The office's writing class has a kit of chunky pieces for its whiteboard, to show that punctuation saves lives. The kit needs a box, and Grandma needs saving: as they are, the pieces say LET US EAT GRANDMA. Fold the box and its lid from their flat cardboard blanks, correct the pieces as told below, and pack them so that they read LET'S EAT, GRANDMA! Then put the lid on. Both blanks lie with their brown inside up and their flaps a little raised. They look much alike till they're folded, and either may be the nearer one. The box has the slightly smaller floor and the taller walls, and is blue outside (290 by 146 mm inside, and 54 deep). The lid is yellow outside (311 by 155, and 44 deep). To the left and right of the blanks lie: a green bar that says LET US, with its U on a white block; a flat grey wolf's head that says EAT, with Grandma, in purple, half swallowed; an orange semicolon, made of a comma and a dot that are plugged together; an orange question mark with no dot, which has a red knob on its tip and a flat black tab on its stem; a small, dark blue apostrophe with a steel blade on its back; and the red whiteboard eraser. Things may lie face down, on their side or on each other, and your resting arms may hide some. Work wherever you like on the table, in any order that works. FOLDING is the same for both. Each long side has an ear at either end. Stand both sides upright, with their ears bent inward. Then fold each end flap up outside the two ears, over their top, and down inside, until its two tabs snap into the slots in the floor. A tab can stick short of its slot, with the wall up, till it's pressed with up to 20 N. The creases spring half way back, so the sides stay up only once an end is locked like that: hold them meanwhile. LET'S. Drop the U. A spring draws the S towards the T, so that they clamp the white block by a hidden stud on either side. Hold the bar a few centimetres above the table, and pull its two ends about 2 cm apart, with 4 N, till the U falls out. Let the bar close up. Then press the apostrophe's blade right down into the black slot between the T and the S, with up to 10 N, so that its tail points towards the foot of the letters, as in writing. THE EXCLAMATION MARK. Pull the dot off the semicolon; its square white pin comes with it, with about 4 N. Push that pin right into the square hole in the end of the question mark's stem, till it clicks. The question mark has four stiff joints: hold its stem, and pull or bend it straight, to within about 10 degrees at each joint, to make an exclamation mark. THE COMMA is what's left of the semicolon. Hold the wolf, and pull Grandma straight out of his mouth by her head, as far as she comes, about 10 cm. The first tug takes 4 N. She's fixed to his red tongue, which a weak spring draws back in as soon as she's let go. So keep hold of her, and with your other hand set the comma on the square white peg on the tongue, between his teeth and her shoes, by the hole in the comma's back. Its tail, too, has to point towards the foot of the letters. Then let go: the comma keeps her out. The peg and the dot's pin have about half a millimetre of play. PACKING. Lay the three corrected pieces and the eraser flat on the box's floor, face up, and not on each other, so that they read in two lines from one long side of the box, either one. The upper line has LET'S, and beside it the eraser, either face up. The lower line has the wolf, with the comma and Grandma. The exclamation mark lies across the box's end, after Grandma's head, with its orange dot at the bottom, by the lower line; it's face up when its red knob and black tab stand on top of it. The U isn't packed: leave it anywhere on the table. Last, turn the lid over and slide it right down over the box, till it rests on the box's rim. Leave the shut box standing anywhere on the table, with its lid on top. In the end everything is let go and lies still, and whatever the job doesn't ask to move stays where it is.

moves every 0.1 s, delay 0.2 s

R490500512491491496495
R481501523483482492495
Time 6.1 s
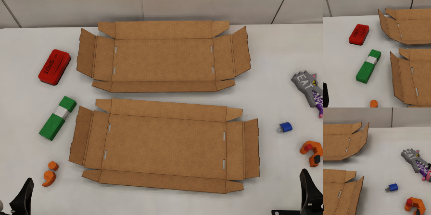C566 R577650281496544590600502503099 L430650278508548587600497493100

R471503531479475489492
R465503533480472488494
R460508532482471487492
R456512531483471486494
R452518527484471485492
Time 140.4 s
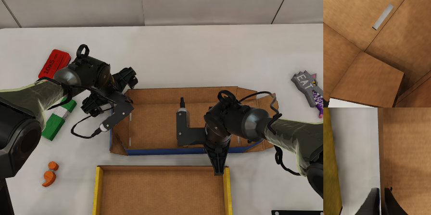C566 R532709308501600500500500600003 L469711345509597522423521439099

R497509501 L501509481498500499500
R497509501 L501510481498500499500
R497509501 L500510483497500500500
R497509501 L500510486496500501500
R497509501 L500510486495500501500
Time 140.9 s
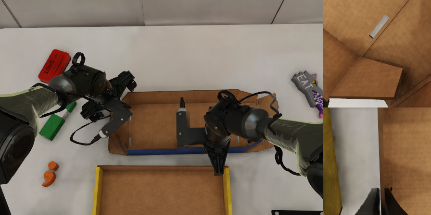C566 R532709308501600500500500600003 L469711343512596525424526440099

R497509501 L500510486494500501500
R497509501 L500510486494500501500
R497509501 L500510486494500501500
R497509501 L500510486495500502500
R497509501 L500510487495501502500
R497509501 L500510487495501502500
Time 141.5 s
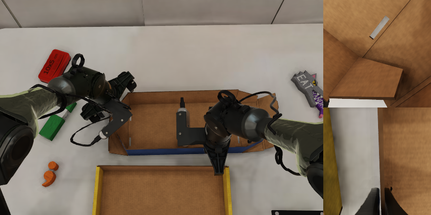C566 R532709308501600500500500600003 L469711343512596525425526439099

R497509501 L500510486495501502500
R497509501 L500510486495501502500
R497509501 L500510487495501502500
R497509501 L500510486495501502500
R497509501 L504509484494500500500
R497509501 L509509482493498499500
R497509501 L512509480492497497500
R497509501 L516508479491497496500
R497509501 L516506481489498500500
R497509501 L515504483487499503500
R497509501 L514500486489498504500
R497509501 L513497488492497503500
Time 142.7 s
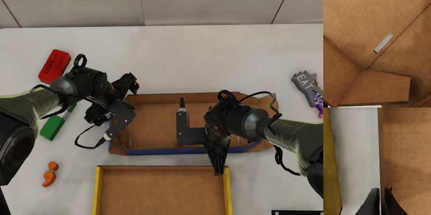C566 R532709308501600500500500600003 L473710340513598518428522434099

R497509501 L511496489492492505495
R497509501 L512495489490488506495
R497509501 L513496489489483507500
R497509501 L514496489488479506500
R497509501 L515497488489476505500
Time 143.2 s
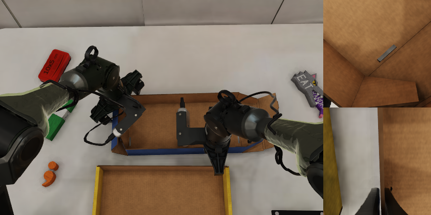C566 R532709308501600500500500600003 L475707339505599511434512426095

R497509501 L515498488489474504500
R497509501 L515500487490473502500
R497509501 L514501486491472502500
R497509501 L512503488493480501500
R497509501 L511503490495488500500
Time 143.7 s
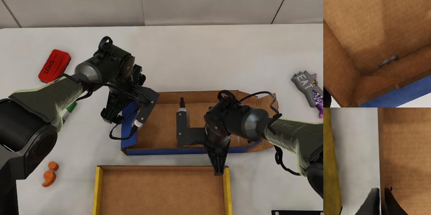C566 R532709308501600500500500600003 L478705337497600501462500408095

R497509501 L510504491496495499500
R497509501 L509504492497497499500
R497509501 L509504492497497499500
R497509501 L509504492497497499500
R497509501 L509504492497497499500
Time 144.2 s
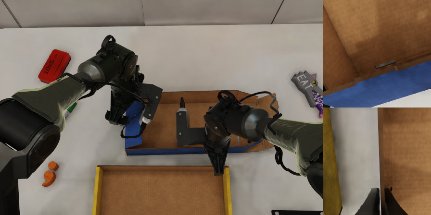C566 R532709308501600500500500600003 L478705337496600499470498405095

R497509501 L509504492497497499500
R497509501 L509504492497497499500
R497509501 L508504493497498499500
R497509501 L508504492497498499500
R497509501 L508504492497498499500
R497509501 L508504493497498499500
R497509501 L506501490491495494500
R497509501 L504499488484491490500
R497509501 L502497487479489486500
R497509501 L501495487477489485500
R497509501 L504496489483488489500
R497509501 L506497491488488494500
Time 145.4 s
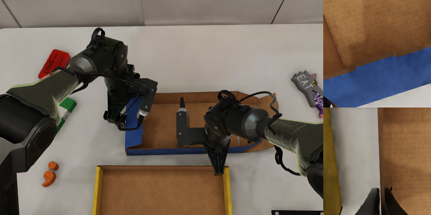C566 R532709308501600500500500600003 L478703335511598482481484403095

R497509501 L507499491492487498500
R497509501 L507500492493486499500
R497509501 L505505492498491499500
R497509501 L503509493503496499500
R497509501 L502511493504500499500
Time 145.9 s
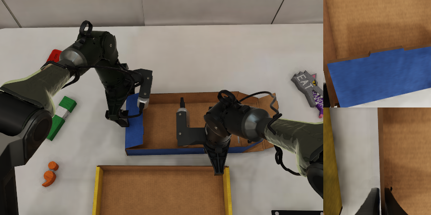C566 R532709308501600500500500600003 L479703334518596479495480402095

R497509501 L501513494502503500500
R497509501 L501511494500503501500
R497509501 L501511494499503501500
R497509501 L501511494499503501500
R497509501 L500511494499503501500
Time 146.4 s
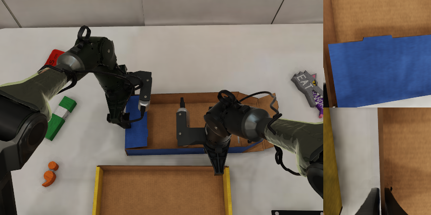C566 R532709308501600500500500600003 L480703334519597483496484401095

R497509501 L500510493499503501500
R497509501 L500510493499503501500
R497509501 L500511493498503501500
R497509501 L501511494498503501500
R497509501 L501511494498503501500
R497509501 L501511494498503501500
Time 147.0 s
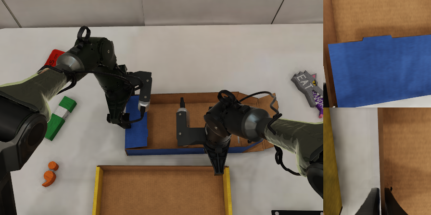C566 R532709308501600500500500600003 L480703334520597484496484401095

R497509501 L501511494498503501500
R497509501 L501511494498503501500
R497509501 L501510494499503501500
R497509501 L501510495499503501500
R497509501 L500510495498503501500
R497509501 L500510494498502501500
R497509501 L500510495
R497509501 L500510495
R497509501 L499510494
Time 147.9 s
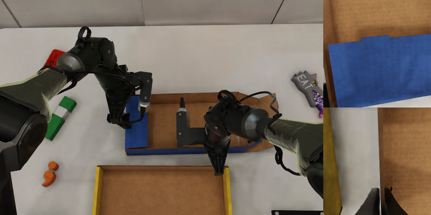C566 R532709308501600500500500600003 L480703334520597484495485401095

R497509501 L499509494
R497509501 L499510494
R497509501 L497509496500495502500
R497509501 L494508498502488503500
R497509501 L492507501504482504505
R497509501 L490506504504479504505
R497509501 L489507502502477506500
R497509501 L488508499500475506500
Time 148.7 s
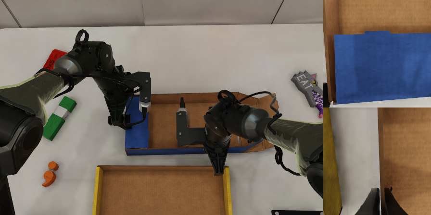C566 R532709308501600500500500600003 L478703334519598491511489401099

R497509501 L487508498499474507500
R497509501 L487508498498474507500
R497509501 L487508498497474507500
R497509501 L487508498498474507500
R497509501 L487507497497474507500
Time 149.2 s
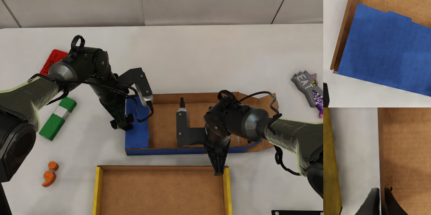C566 R532709308501600500500500600003 L475703333514599494544488411099

R497509501 L486506496497474507500
R497509501 L486505495497475506500
R497509501 L486503495497475506500
R497509501 L493502496497485503486
R497509501 L500501496496495500486
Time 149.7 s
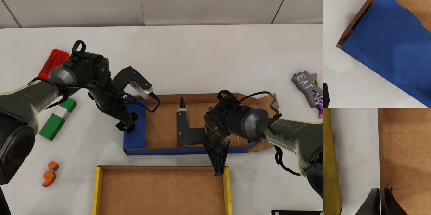C566 R532709308501600500500500600003 L472705330510599492570487430099

R497509501 L505501497496502498477
R497509501 L508502497495504496484
R497509501 L510502498495505496477
R497509501 L511502498496505495484
R497509501 L509504500500496500489
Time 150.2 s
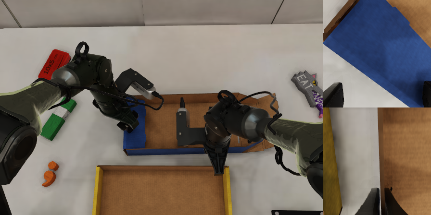C566 R532709308501600500500500600003 L476705327513598486569481431064

R497509501 L507506501505487505500
R497509501 L507508501508480509500
R497509501 L505507502510476510500
R497509501 L502504503508472509490
R497509501 L501502505507467506490
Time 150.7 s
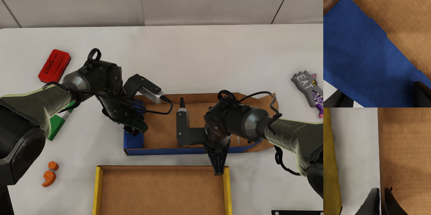C566 R532709308501600500500500600003 L480709324508599489579487440054

R497509501 L499502506505464504488
R497509501 L499501507505463504492
R497509501 L499501507505463504489
R497509501 L499502507505463504492
R497509501 L499500507504474502500
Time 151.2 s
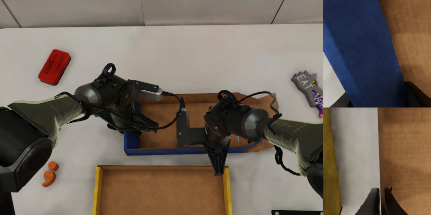C566 R532709308501600500500500600003 L480712322500600496599499485033

R497509501 L498499508503486501500
R497509501 L498498508503495500500
R497509501 L498498508503497500500
R497509501 L498497508503498499500
R497509501 L498497508502498499500
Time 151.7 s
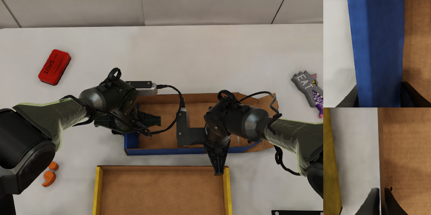C566 R532709308501600500500500600003 L480713322499600497600501500031

R497509501 L497497508502498500500
R497509501 L498497507502498500500
R497509501 L498497507502498500500
R497509501 L498497507502498500500
R497509501 L498497507502498500500
R497509501 L498497508502498500500
R497509501 L497497508502498500500
R497509501 L496497508502498500489
R497509501 L495498508502498500489
R497509501 L495498509502498499484
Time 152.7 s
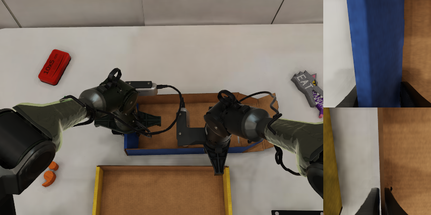C566 R532709308501600500500500600003 L480713322499600497600501500026

R497509501 L496497509503498499489
R497509501 L497497510503498499484
R497509501 L497497510503498499487
R497509501 L499497509503499498493
R497509501 L500497509503499498493
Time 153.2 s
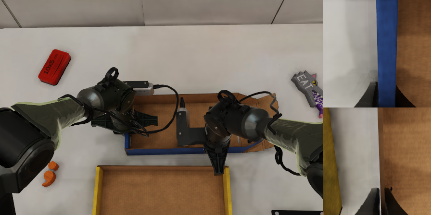C566 R532709308501600501500499600003 L478714323497600496600503501008

R497509501 L500497509503499498493
R497509501 L500497509503499498493
R497509501 L500497509503499498493
R497509501 L501497509503499498493
R497509501 L501497509503499498493
R497509501 L500497508503499498493
R497509501 L500497508503499498493
R497509501 L500497508503499498493
R497509501 L501497508503499498493
R497509501 L501497508503499498493
R497509501 L500497508503499499493
R497509501 L501497508503499499493
R497509501 L501497508503499499493
R497509501 L501497508503499499493
R497509501 L501497508503499499493
R499504500500501500498 L501497507503499499493
R500500500500500500498 L501497506503499499493
R500501500500500500528 L501497506503499499493
R499501500500500500528 L500497505503499499493
R500501500500501500519 L500497505
L500498504
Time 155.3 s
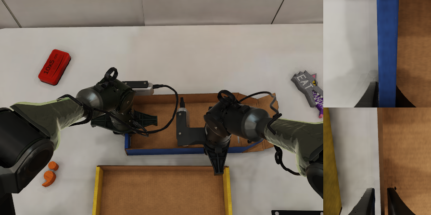C566 R532709308501600501500499600027 L478714323498600497600502502008

R500485499500500500511 L500498504
R500470499500500500511 L500498503
R500472499500500500506 L500498503
R501470500499501500511 L500498503
R503469501499500500510 L500498502
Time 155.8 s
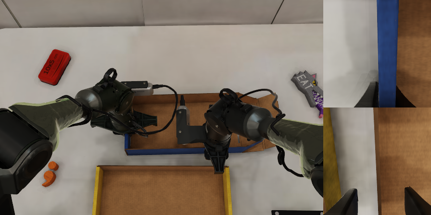C566 R532704308500600502501498600040 L478714323499600498600501502008

R507471505499500500507 L500498501
R511476509
R515485512 L485499502
R518491513 L471499502501499501493
R519494514499500501505 L460499501
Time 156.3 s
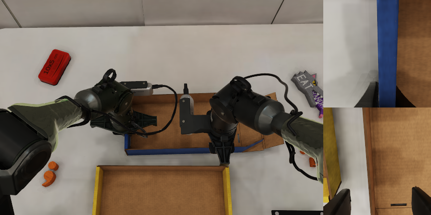C566 R536696312501600501501499600052 L477713323499600499600501502008

R519495514499499501505 L456498501500501503493
R519495514499499501505 L470498502500502503493
R520495513 L484497502
R521496512 L494497501
R521497511 L497497500
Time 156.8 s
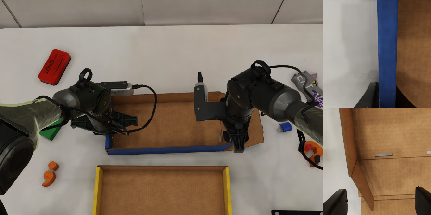C566 R544695318500600502500498600058 L465714323498600499600502503008

R521498510499500500505 L497503500
R521498510499500500505 L497510500
R522498509499499500505 L498509500
R522498510 L498508500
R521498508 L497508500
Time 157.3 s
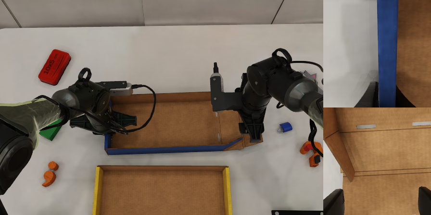C566 R553694324500600502500498600064 L465714323498600499600502503008

R518498506 L497509500
R515498504 L497509500
R508498502 L498508500
R506498501498500501505 L498508500
R506498500498500501505 L498508500
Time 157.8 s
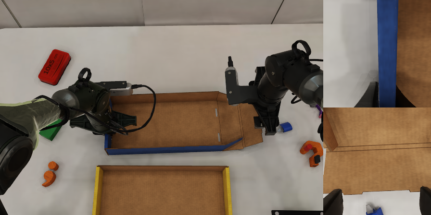C566 R561694327500600502499498600066 L465714323498600499600502503008

R507498500 L497508500
R508498500 L497509500
R507498501 L497509500
R506498500 L498508500
R503498499 L498508500
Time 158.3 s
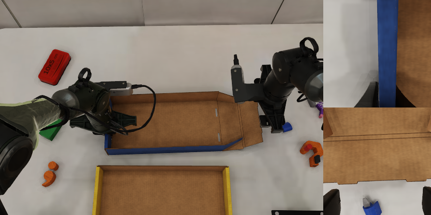C566 R564694328500600502499498600070 L465714323498600499600502503008

R501498498 L498509500
R499498498 L497509500
R499498498 L497508500
R499498498 L498508500
R499498498 L498509500
R499498498 L498508500
R499498498 L497508500
R499498498 L497509500
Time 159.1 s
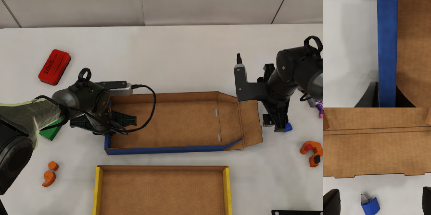C566 R565694329500600502499498600070 L465714323498600499600502503008

R499499498 L498508500
L498508500
L498508500
L497508500
R510503503 L497509497
R520507507501499500500 L497510494
R518506506 L497510495
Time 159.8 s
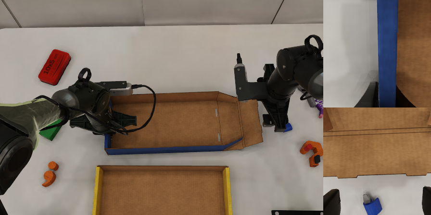C566 R565694328499600500499500600070 L465714323498600499600502503008

R509504505 L496510495
R501515504 L496510495
R499528503 L496510495
R498535502 L496510495
R498534500 L496510495
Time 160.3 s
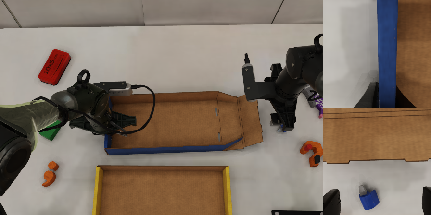C566 R570698330500600500499500600070 L465714323498600501600501503008

R498528500 L496510495
R499518500 L496510495
R499515499 L496510495
R499515499 L496510495
R499515498 L496510495
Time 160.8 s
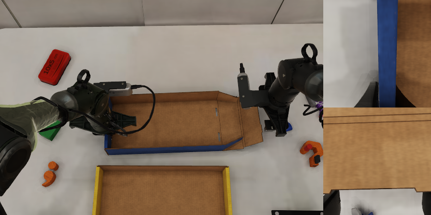C566 R569708330499600501498499600070 L465714323499600501600501503008

R499514498 L496510495
R499512498 L496510495
R499512498 L496510495
R499512498 L496510495
R499511498 L496510495
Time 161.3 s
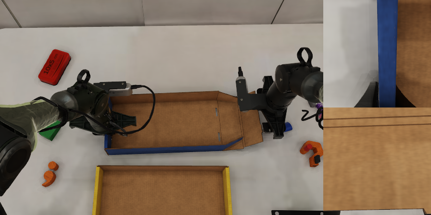C566 R569713330499600501498499600070 L465714323499600501600501503008

R499507498 L496510495
R499504498 L496510495
R499503498 L496510495
R499503498 L496510495
R499503498 L496510495
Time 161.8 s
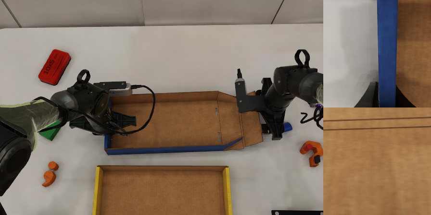C566 R569714330499600501498499600070 L465714323499600501600501503008

R499503498 L496510495
R499503498 L496510495
R500503498 L496510495
R500502498 L496510495
R500502498 L496510495
R500501498 L496510495
R500501498 L496510495
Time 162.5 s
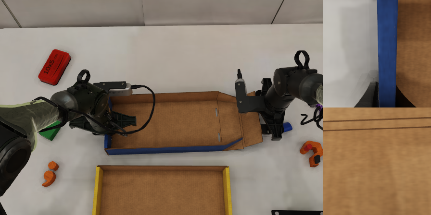C566 R569715330499600501499499600070 L465714323499600501600501503008

R500501498 L496510495
R500501498 L496510495
R500501498 L496510495
L496510495
L496510495
L496510495
L496510495
L496510495
R490500500499500504500 L496510495
R479500500499500509500 L496510495
R471499500499500513500 L496510495
R466499502500499515500 L496510495
R465498503500499515500 L496510495
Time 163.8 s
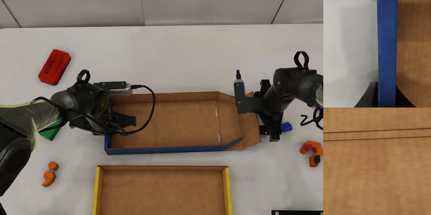C566 R564716329491600500500500600070 L465714323499600501600501503008

R467498503501499515500 L496510495
R476497504501500511500 L496510495
R481494505502500506500 L496510495
R480492502501500503500 L497510495
R480492502 L497510495
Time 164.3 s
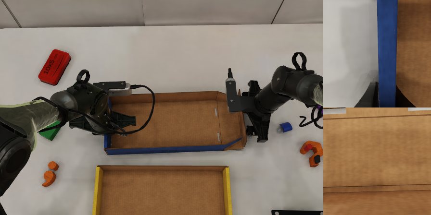C566 R556716329478598500499500600070 L465714323498600501600502503008

R477488502 L497510495
R477485502 L498510495
R478482502 L498510495
R479481502 L499510495
R480483503500500503500 L500510495
